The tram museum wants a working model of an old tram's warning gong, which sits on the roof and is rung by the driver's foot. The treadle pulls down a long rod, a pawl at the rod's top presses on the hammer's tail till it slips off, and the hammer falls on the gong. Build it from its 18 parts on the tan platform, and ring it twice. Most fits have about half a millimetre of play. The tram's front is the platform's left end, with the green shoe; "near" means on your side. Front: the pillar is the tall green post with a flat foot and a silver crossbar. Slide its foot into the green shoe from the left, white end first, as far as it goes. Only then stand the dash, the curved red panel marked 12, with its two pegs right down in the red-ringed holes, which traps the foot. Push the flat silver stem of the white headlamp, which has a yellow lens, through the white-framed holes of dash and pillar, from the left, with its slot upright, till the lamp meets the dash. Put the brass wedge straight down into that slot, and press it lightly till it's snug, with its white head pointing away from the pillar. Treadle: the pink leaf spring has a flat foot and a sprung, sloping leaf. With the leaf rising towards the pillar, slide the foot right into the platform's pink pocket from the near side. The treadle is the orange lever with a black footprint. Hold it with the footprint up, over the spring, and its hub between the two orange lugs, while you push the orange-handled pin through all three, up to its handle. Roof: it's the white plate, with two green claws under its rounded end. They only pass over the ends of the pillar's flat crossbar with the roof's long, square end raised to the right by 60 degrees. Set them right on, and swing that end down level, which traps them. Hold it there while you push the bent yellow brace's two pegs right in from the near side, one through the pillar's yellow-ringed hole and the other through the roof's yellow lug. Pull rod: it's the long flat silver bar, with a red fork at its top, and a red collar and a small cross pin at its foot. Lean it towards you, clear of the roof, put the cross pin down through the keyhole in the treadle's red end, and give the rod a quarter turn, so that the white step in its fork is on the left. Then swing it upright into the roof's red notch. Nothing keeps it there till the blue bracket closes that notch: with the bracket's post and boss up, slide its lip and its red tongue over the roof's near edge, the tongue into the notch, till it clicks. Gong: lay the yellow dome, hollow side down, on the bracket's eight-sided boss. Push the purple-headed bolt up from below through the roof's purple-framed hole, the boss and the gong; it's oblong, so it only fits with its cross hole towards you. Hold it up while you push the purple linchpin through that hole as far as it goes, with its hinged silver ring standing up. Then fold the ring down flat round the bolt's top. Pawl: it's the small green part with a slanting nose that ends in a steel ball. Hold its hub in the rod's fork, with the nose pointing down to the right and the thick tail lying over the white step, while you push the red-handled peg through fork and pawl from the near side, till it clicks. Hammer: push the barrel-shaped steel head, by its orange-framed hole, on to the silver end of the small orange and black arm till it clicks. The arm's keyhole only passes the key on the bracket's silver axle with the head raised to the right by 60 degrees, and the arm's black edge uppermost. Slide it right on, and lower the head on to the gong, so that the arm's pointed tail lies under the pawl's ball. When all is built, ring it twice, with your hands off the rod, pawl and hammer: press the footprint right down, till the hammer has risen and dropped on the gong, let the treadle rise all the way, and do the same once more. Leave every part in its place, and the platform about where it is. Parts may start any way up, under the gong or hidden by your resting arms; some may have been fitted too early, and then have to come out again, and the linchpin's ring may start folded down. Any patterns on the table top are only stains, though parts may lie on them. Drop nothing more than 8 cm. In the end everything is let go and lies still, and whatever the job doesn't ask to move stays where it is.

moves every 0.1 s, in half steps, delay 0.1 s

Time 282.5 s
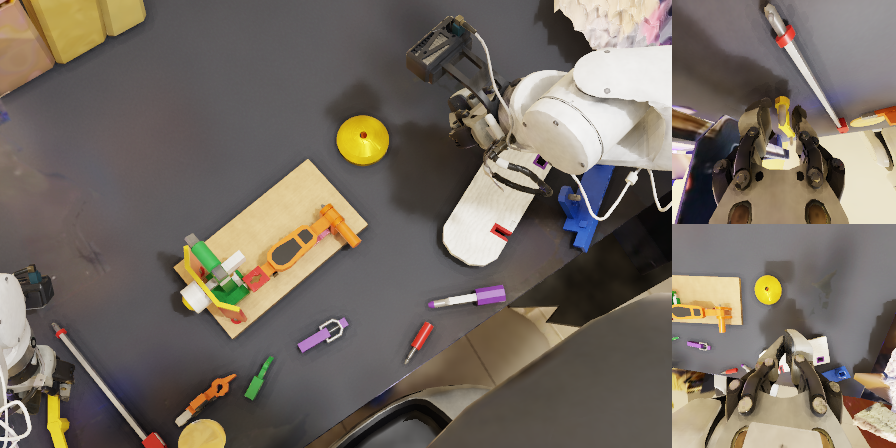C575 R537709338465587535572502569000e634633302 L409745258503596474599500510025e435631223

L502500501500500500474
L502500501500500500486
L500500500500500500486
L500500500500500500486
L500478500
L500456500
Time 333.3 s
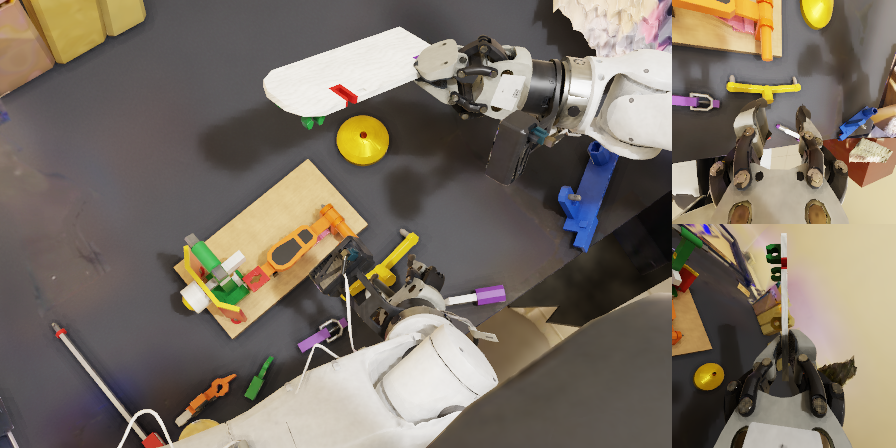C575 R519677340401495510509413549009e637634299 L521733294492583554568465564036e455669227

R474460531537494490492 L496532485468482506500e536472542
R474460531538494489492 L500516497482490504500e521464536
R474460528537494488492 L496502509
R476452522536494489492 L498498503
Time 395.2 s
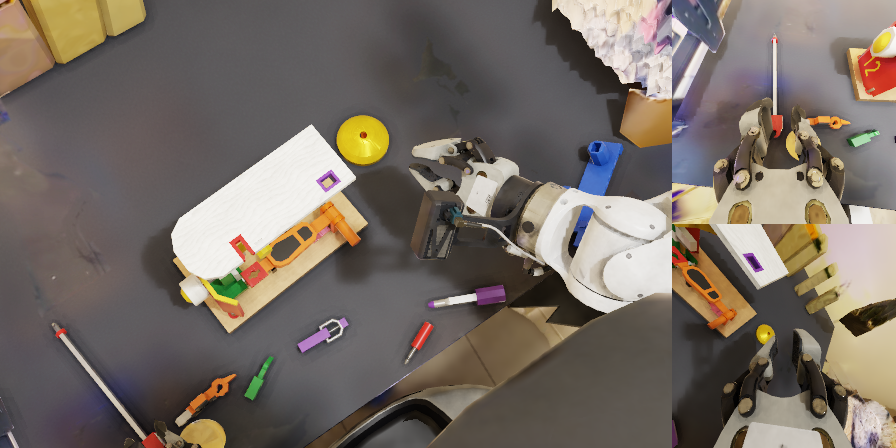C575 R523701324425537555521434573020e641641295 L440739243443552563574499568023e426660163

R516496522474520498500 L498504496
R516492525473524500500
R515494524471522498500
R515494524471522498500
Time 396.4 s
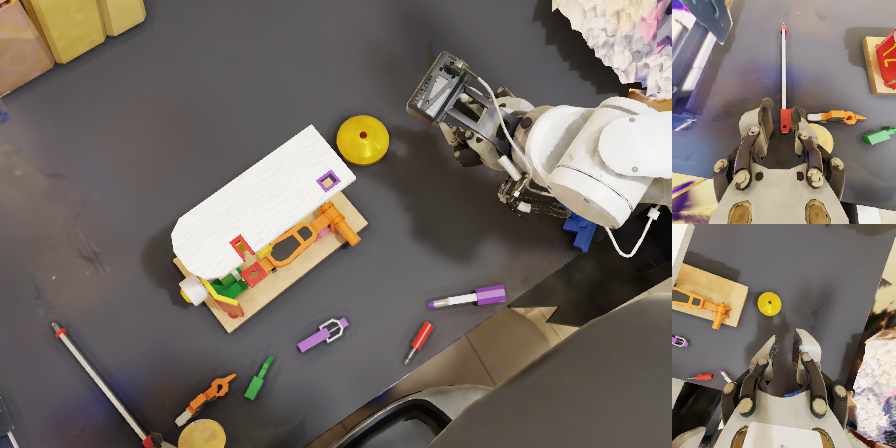C575 R535704336456577547559485580020e639638298 L440739243443552563574500567023e425659166

R507512518478518499500
R506510512483514500500
R504510508486510499500
R502510507487510498500
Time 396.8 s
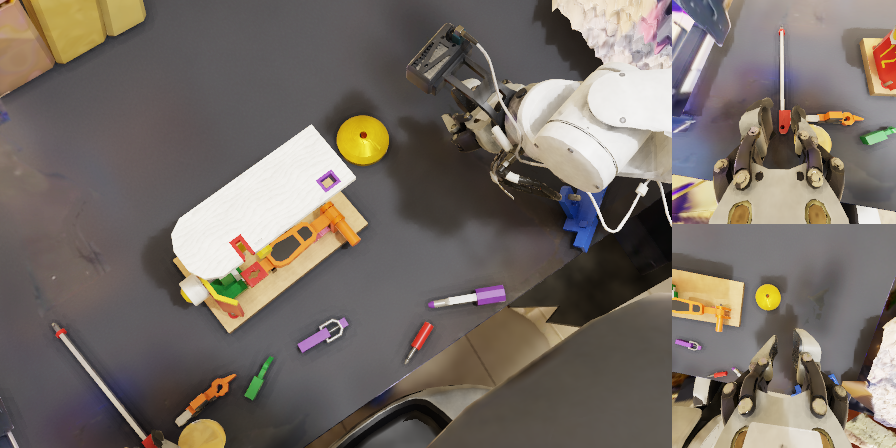C575 R536707339461583540567495574020e636637300 L440739243443552563574500567023e425659167

R502512504487510498500
R502512504486510499500
R502512504488508499500
R500504503
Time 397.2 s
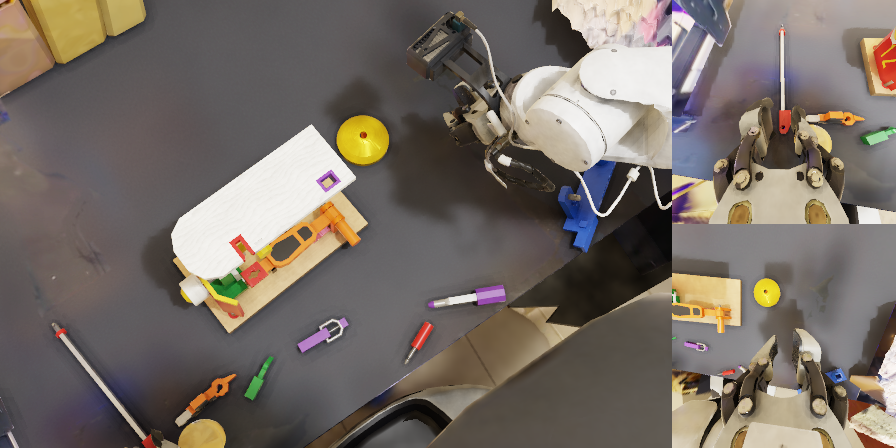C575 R537709340465587535572501569020e635637302 L440739243442552563574500567023e424659167

hold
hold
hold
L498502503500500500495
L492506507500500500495
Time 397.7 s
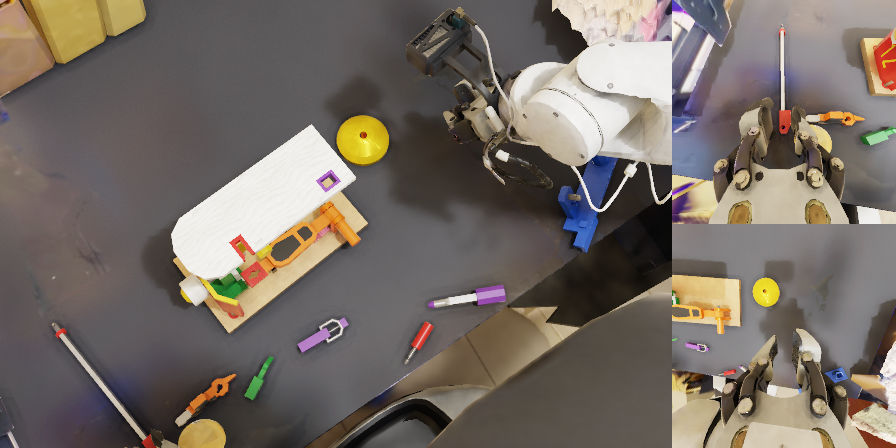C575 R537709340465587535572501569020e634637302 L440739243442552563574500567022e424659167

L491508508
L492506511
L492506511
L492506511
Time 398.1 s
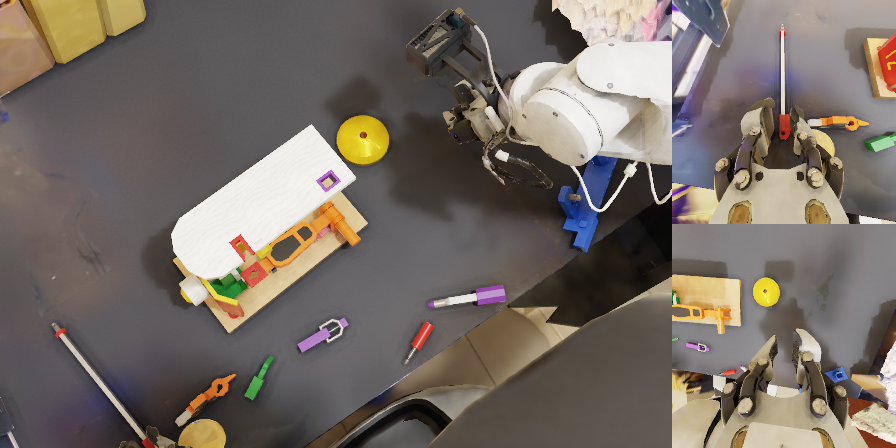C575 R537709340465587535572501569020e634637302 L438741245442552563574500567019e424659169

L493508510
L493508510e496498522
L491506508e496496522
L490504513
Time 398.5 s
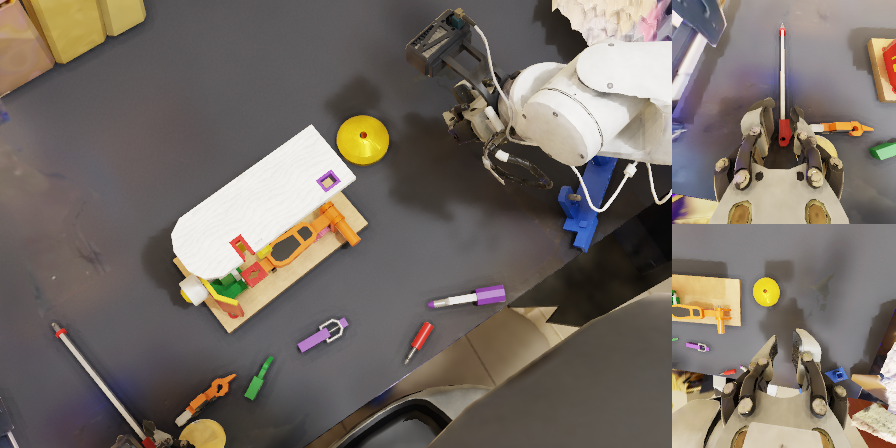C575 R537709340465587535572501569020e634637302 L437742247442552563574500567019e424659171

L490508510499500502500
L491508508
L491508508
L492508511
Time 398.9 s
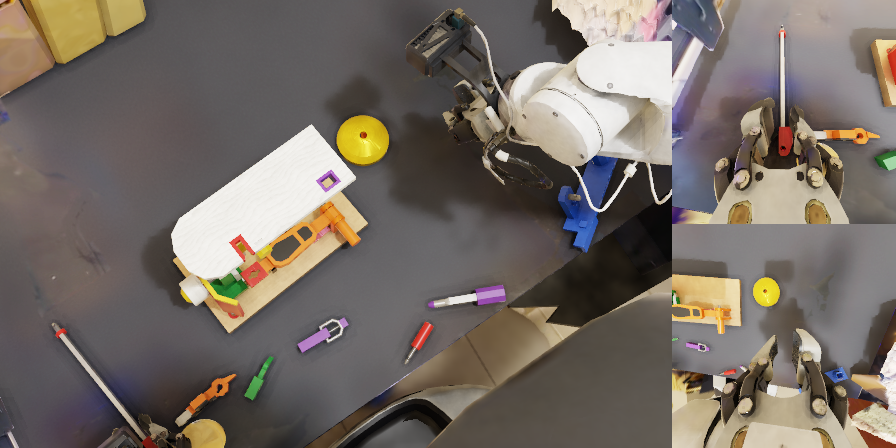C575 R537709340465587535572501569020e634637302 L435744249442552563574501567019e424659174

L492506511e498494523
L495502506e496494519
L498498503
hold
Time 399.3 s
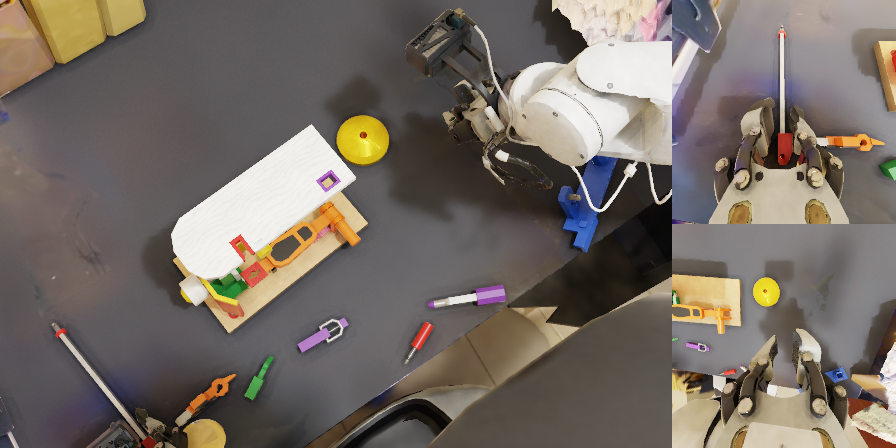C575 R537709340465587535572501569020e634637302 L434745250442552563574501567019e423658176

hold
L500500500500500500481
L500500500500500500481
L500500500500500500491
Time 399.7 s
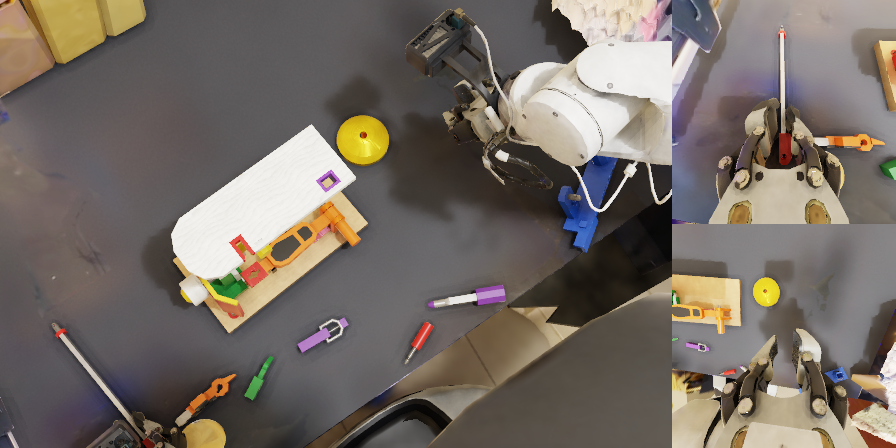C575 R537709340465587535572501569020e634637302 L434745250442552563574501567008e423658176

L500500500500500500494
L500500500500500500494
L500500500500500500494
L500478500
L500456500
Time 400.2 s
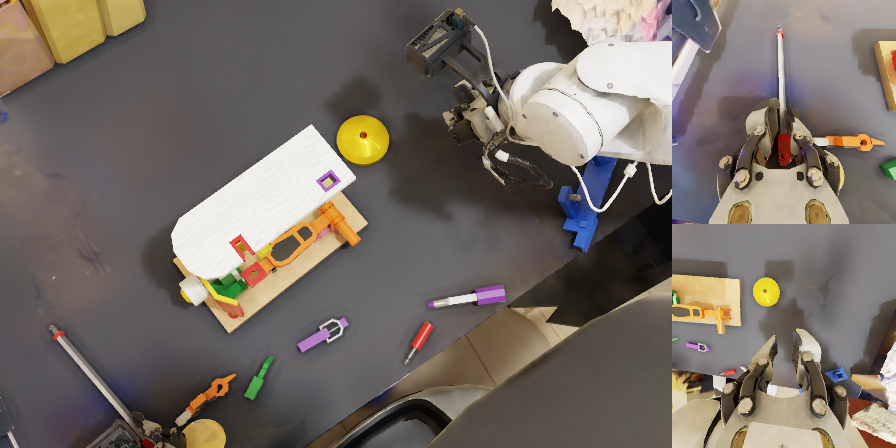C575 R537709340465587535572501569020e634637302 L434743250442552563574501567006e423657175

L502444501
L502442501
L500464503
L499486504e495488506
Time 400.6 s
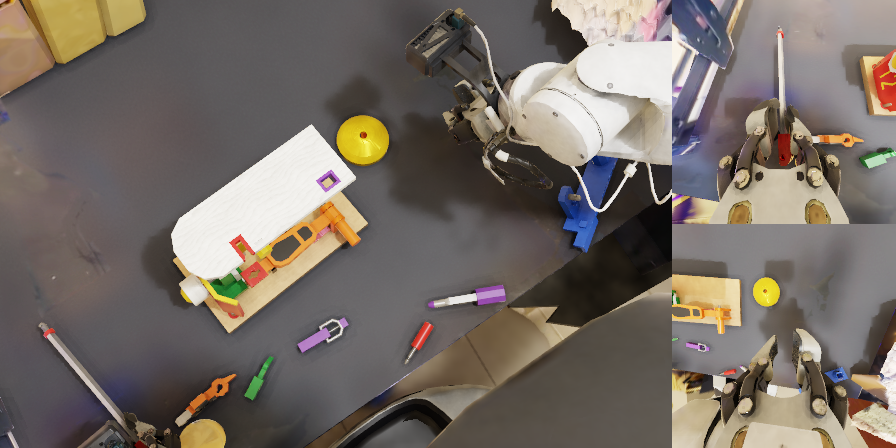C575 R537709340465587535572501569020e634637302 L434734250442552563574501567006e421652173

Le497494510
L503498502
L502498501
hold
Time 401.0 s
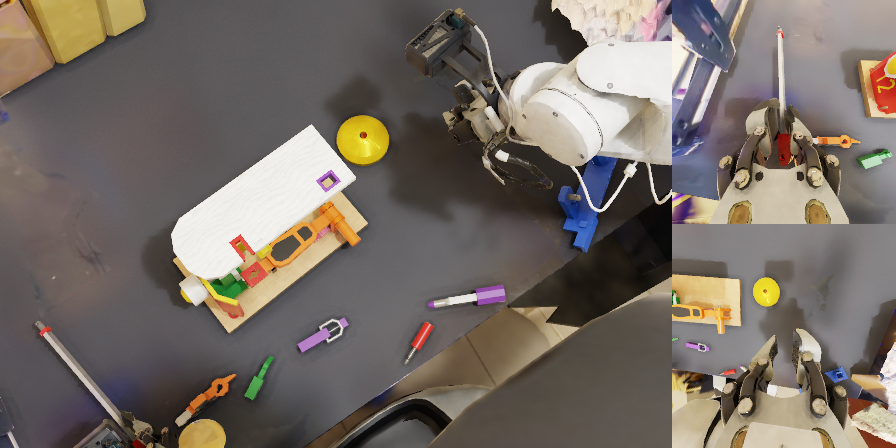C575 R537709340465587535572501569020e634637302 L434733250442552563574501567006e421650173

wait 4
L509476514503512500494
L517452530504522501494
L514440535504522501494
L514438535504522501494
L514436538506524499494e489428512
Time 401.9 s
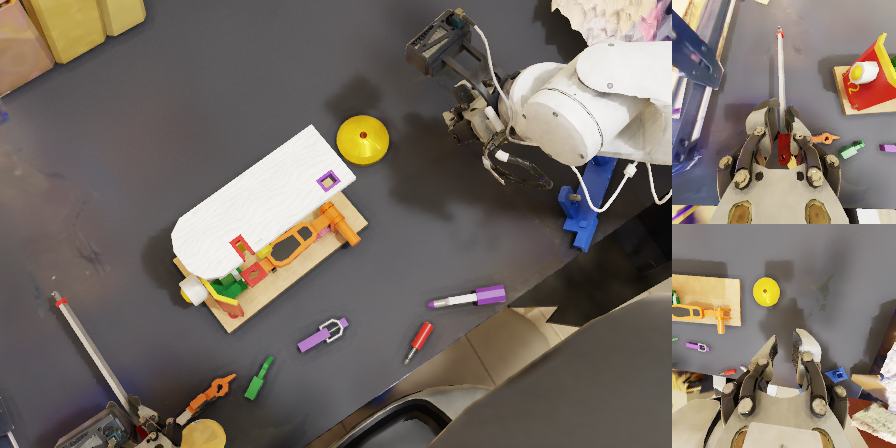C575 R537709340465587535572501569020e634637302 L438723257454551573584499554006e419641173

L514438535506524499494e493426512
L514434538506524502494
L514434538506524502494
L512438537506522502494
